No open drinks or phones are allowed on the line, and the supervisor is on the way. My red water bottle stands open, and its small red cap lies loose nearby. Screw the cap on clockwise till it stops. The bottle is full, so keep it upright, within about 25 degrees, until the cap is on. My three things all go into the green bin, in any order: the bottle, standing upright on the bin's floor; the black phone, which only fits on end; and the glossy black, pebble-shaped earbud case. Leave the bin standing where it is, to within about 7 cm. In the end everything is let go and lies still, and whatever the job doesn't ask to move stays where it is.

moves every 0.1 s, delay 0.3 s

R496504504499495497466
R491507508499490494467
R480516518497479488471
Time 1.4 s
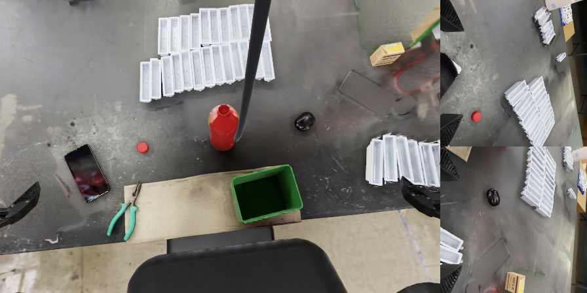C576 R609661281466559573591501541103e580639170 L390659278531557576592502462104e427643169

R473523525495470483485e552481510
R466527530494463479500e564476523
R465531531494461477500
R462531533494460477500
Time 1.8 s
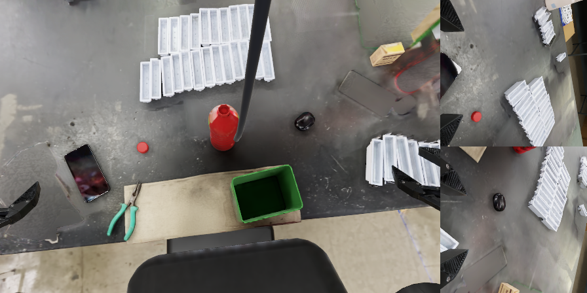C576 R604665286461565565580490559071e588637173 L390659278531557576592502462104e427643169

R463529534494460477500
R465528534494460477500
R467527535495460477500
R469525534496463478500
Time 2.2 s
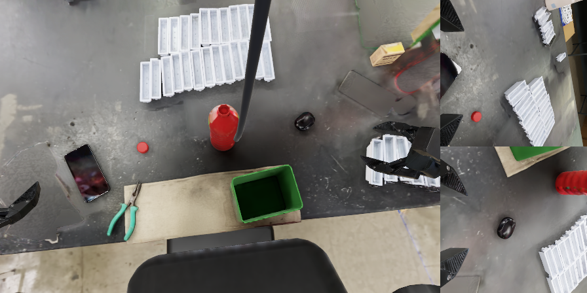C576 R590677298458583536532477592070e611627190 L390659278531557576592502462104e427643169

R482514524497476485500
R478514527497474485500
R474518533497468482500
R465520536497466481500
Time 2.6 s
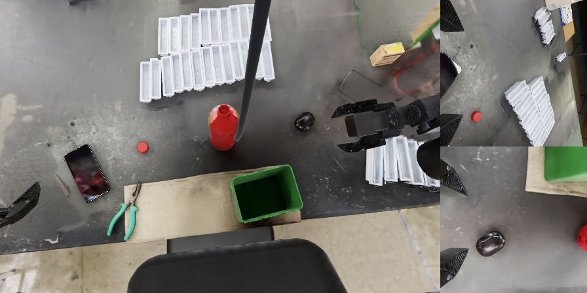C576 R578688309472595512477481596070e621620220 L390659278531557576592502462104e427643169

R474511530499476487500
R481506520499484492500
R495502511499493495500e493494519
R496500504e500493509
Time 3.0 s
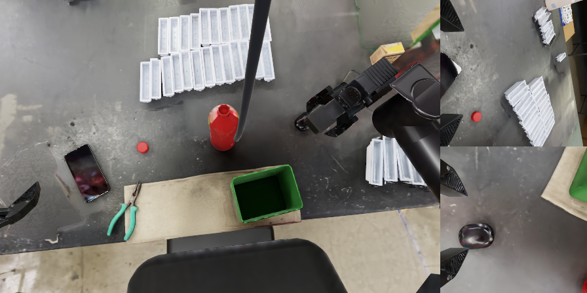C576 R568696319494600501437496578070e610625242 L390659278531557576592502462104e427643169

R501499502
hold
hold
hold
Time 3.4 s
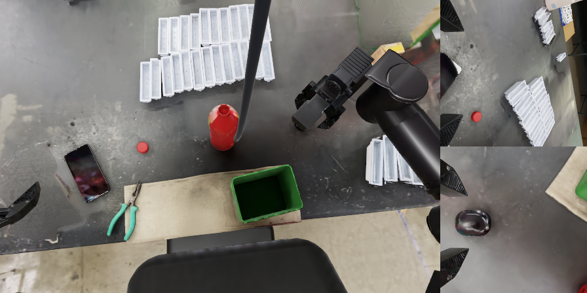C576 R565697322500600500430500571070e605625249 L390659278531557576592502462104e427643169

R501508501500502500500
R502516503500504500500
R501522502500504500500
R500525500499503500500
R500524498
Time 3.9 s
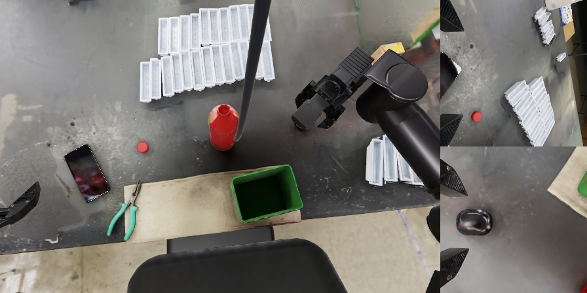C576 R565699323500600500431500573070e605625250 L390659278531557576592502462104e427643169

R499523498
R499519498
R499516498
R499509498500500500460
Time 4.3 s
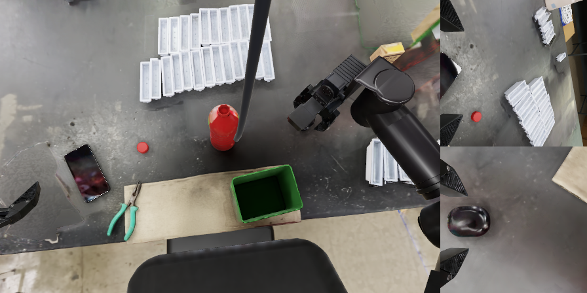C576 R566707324500600500434500575070e603627250 L390659278531557576592502462104e427643169

R499504498500500500460
R499501499500500500460
R500501500500500500460
R500501500500500500460
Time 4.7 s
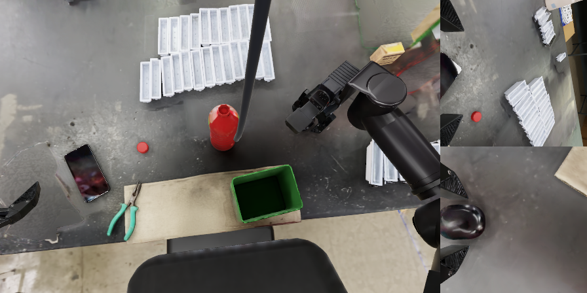C576 R565712324500600500434500575055e601628250 L390659278531557576592502462104e427643169

R500501500500500500460
hold
hold
hold
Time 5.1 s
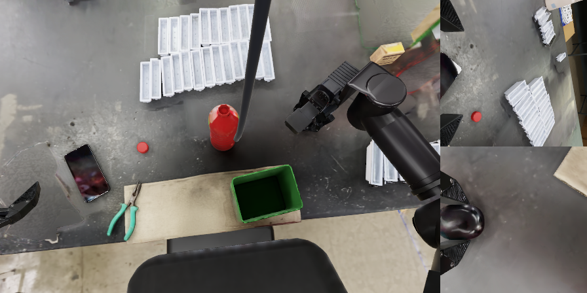C576 R565712324500600500434500575047e601628250 L390659278531557576592502462104e427643169

hold
R500491499 L505504502499503503460
R499481498 L511508505497507505460
R493461491501496504490 L524517510494516511460
R487447484503493506490 L533524514491522516468e455479498
R482440475504490507490 L543531517488527520484e441474508
R476440468504487509490 L548535517487531523493
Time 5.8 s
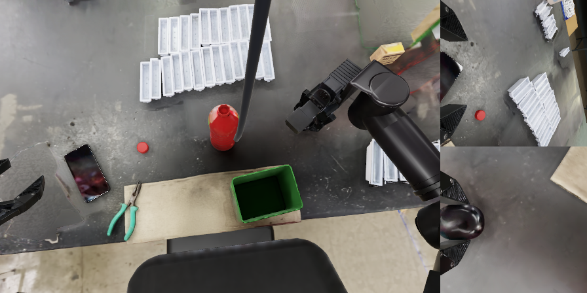C576 R564707322499600499433500575047e603627249 L393661280532561572589506455076e423641169

R474443463504484509490 L552534519487533523500
R474445460505482509490 L550534520487533523500
R471451456505479508490e523471485 L544529520489530522500
R469454454505476508490e519471489 L539526519490528521500
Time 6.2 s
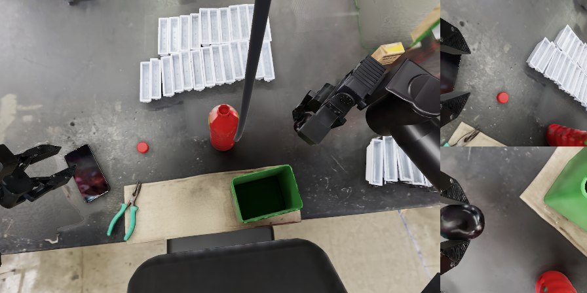C576 R556684311487599502423488563047e613621242 L409674287535581548563517425053e402633175

R466465449505471506490 L534522519491525518500
R464473446506468505490 L529518521493523517500
R462489445505465504490 L529516525494522517500
R464503446505464503490 L534517525494523517500
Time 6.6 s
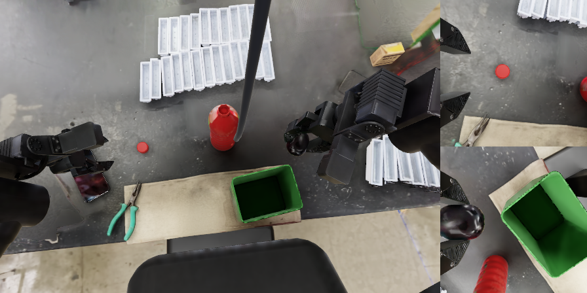C576 R544665292473596501410475535047e621612237 L426687294524595519524513404053e383624203

R472509460504473501490 L530511522496518512500
R482508474503483500490 L522506517497512507500
R492504489502492500490e498499506 L510501510499505503500
R497501496500497500490e502494504 L505500504e501496509
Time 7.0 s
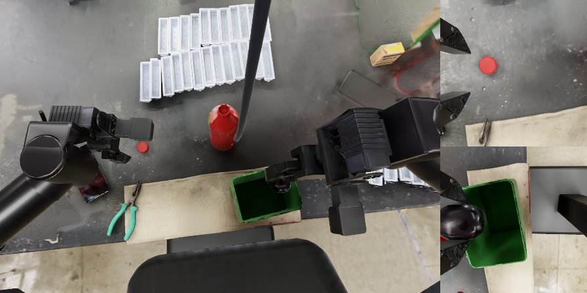C576 R531662271469595494406469489047e620614238 L437696300504600502492502400053e387627228

Le498495505
hold
hold
hold
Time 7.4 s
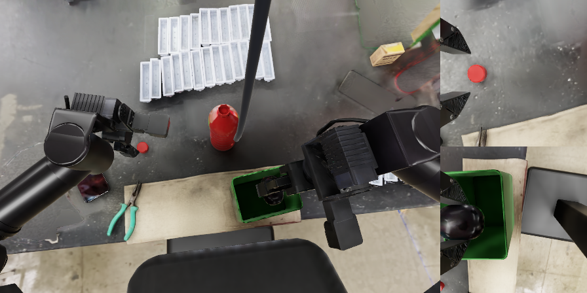C576 R527664266470595493407469478047e618615240 L440697303500600500485500401053e391628235

hold
R498509499 L500509500
R494518499 L500519499
R488534497 L500528497
R485546496 L501531496
R487551493 L500528496
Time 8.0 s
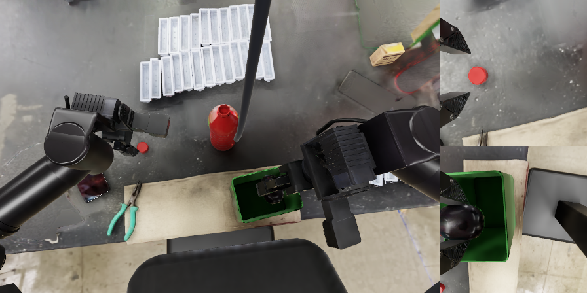C576 R527666267471595494407470478047e617616240 L440699304500600501485501401053e391628235

R490550493 L501525496
R493544494 L501516497499500500460
R494538495 L501508497499500500460
R494535496 L501503499500500500460
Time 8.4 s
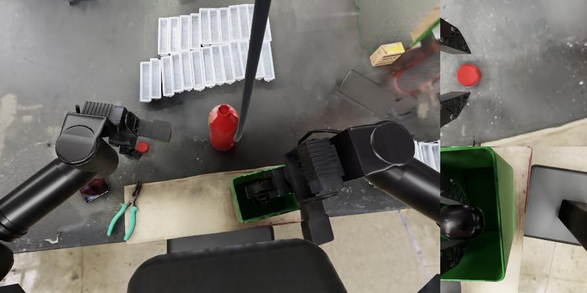C576 R523684267471595494407470478047e613624238 L440709304500600501485501401053e393631234

R494534495 L501502499500500500469
R494528495 L501502498499500500469
R495523495 L500501499500500500469e498497503
R496513497499500501514 Le498496503
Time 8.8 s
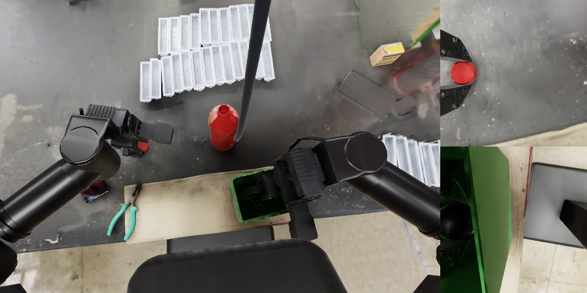C576 R521699267471595494407470478047e609630236 L440712303500600501485501401032e394632234

R498505497499500501508
R499501498500500500506
hold
hold
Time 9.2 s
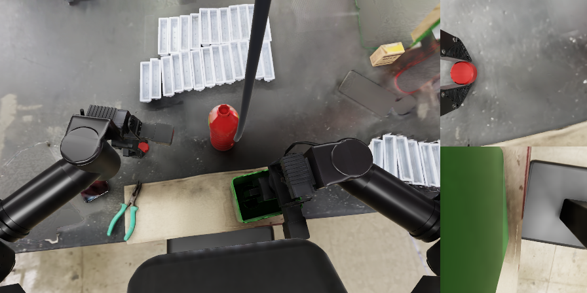C576 R520707266470595493407469479051e607633235 L440712303500600501485501401032e394631234

hold
hold
hold
hold
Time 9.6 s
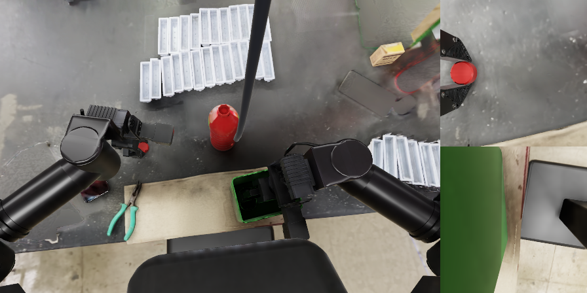C576 R520707265470595493407469479054e607633235 L440712303500600501485500401032e393631234

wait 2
R501491501 L500494500
R502483501 L500488500
R505472504 L503474504496502500490
R507464504 L505462509493503500490
R507456505 L512451520488506499490
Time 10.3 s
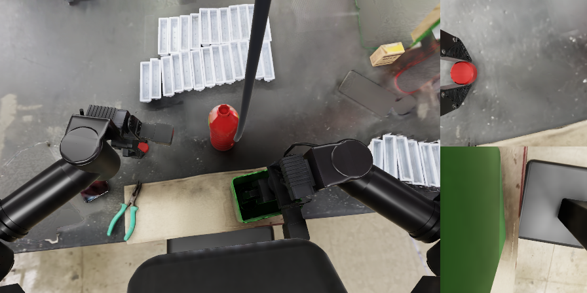C576 R519705264470595492407469479054e607632235 L440711302500600500485500401032e393630235

R506452505 L517447525483508498490
R509448506 L521444531484508498490e523465559
R512445507 L524444530485508498490e521443563
R516444513497504504540 L521442530488509500490
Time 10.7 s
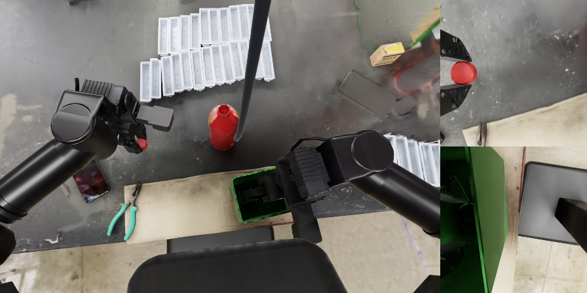C576 R521690264470595491407469479054e611627237 L443698303500598482479483404032e395625245

R518445517492508507540 L521440531491508500490
R517457529484517511540 L526443526492508500490
R512468535476523516522 L527444523494508501490e541436535
R508480542471528516510 L530445521496508501490
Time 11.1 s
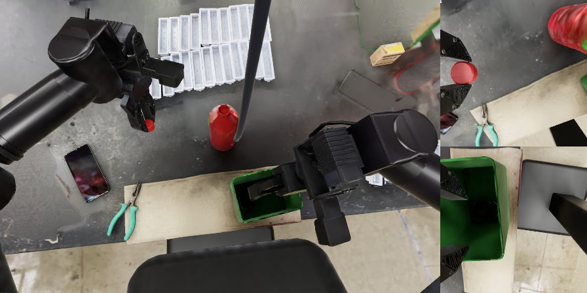C576 R525668266466593487408464483071e616618239 L452678311502591458467461414032e404608266

R504486545469529514500 L530446520498508501490
R498493545468529513500 L535451513501506500490
R495500545467529511500 L538455509504504501490
R491505547466529510500 L544464499510499501490
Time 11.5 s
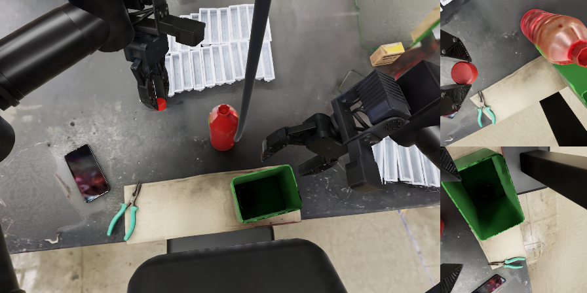C576 R528655279441575471419448529103e619614240 L464658317499585447457452423032e418586279

R488508548466529509500 L547472493516496501490
R488510544469527507500 L546482483521493500490
R489511540472524506500e485517505 L545490479524490500490e499467493
R491508529480517504500e487514504 L536497477523491501490e503478495
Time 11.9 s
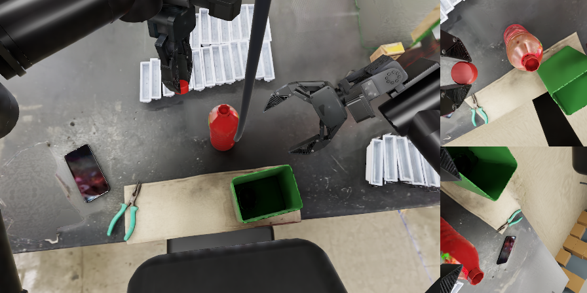C576 R524654298419550469449467580103e614619243 L480644320498589455458459419032e429572282

R493505520486511503500 L530499478522492502490
R497501511494505502500 L524502481516493501490
R499500505 L520503482511496500490
R501499502 L511503490505499499490
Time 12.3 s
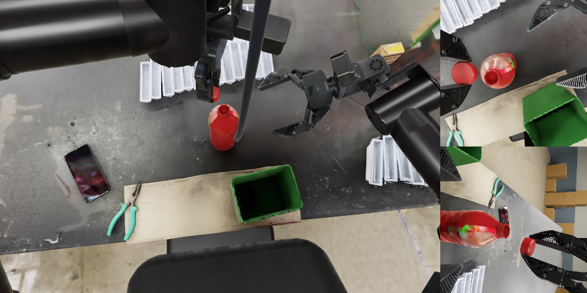C576 R519658311409536480477497597103e609624245 L496642314500599487474487404032e429562280

R501499502 L507501493
R501499502 L503499499
R501499502 L502498499
L502499499
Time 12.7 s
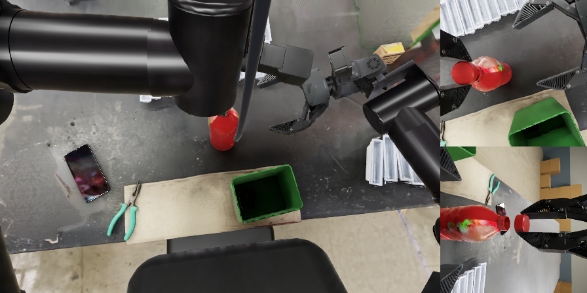C576 R519659312408534481479500598103e608625245 L501643310499600500479500402032e433564281

L502499500
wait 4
R493502499
R486504498
R474509495
R467513493
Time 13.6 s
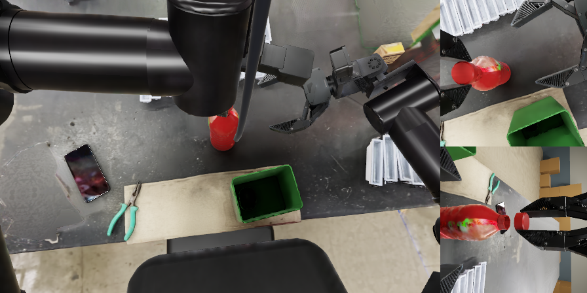C576 R519659313408534481480499598103e607625246 L502643310500600500479500402032e433564281

R466513491
R470512492
R472512492
R473512492
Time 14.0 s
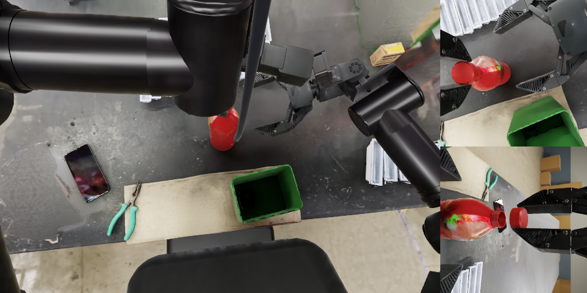C576 R509662312408534482481499598103e604628247 L502643310500600500479500402032e433564281

R478510493
R483508494e489510498
R491506496499500499460e493508497
R496502497499500500460
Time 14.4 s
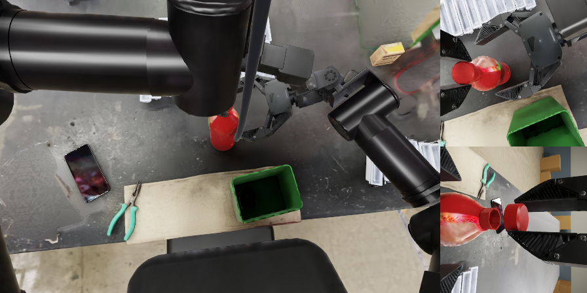C576 R498665310408534482480499598103e600631247 L502643310500600500479500402032e433564281

R500501499499500500460
R500501499500500500460
R500502499500500500460
R500502498500500500460
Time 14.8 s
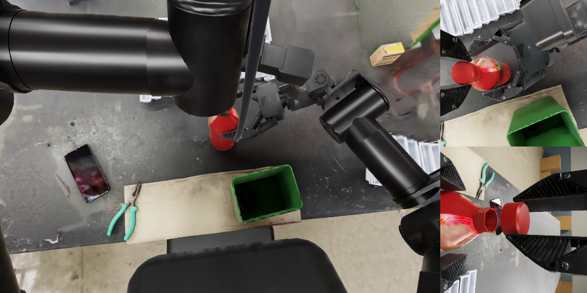C576 R495667309408534482480500598078e598634247 L502643310500600500479500402032e433564281

R500501499500500500460
R501502499
hold
hold
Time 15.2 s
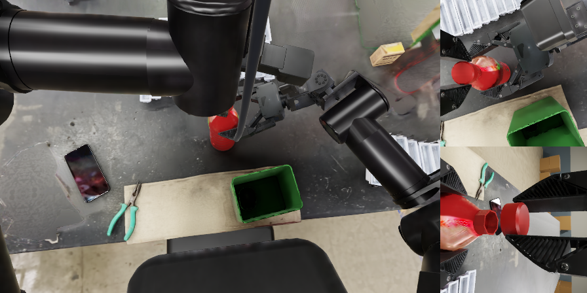C576 R495667309408534482480499598072e597634247 L502643310500600500479500402032e433564281

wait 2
L499507500
L497514501
L497516500500501500490
L497515500500503501490
L498513500500506501490
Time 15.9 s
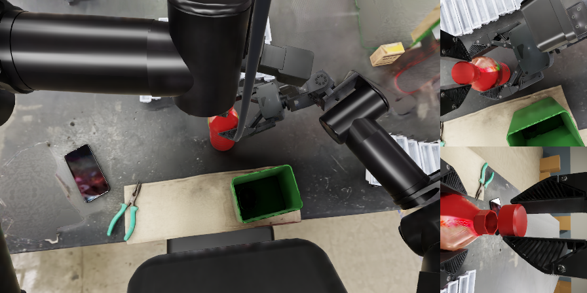C576 R495667309408534482480499598072e598634247 L502644310500600500479500402032e432565282

L498512500500507501490
L499508500500517500490
L499502500500526500490
L498501500500538500490
